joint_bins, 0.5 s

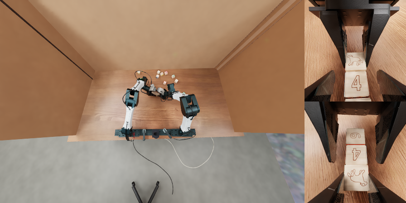R joints 15 119 63 -2 -40 -48, 401 -45 24, 23 70 -67, 95 -30 2, 31. L joints -16 149 117 -65 62 98, 412 -11 35, -29 -84 -46, -95 32 1, 61. Camera 27 36 906, 32 -1 -95, -1 -100 1

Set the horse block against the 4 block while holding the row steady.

127 129 131 122 127 125 169 147 104 124 108 88 142 169
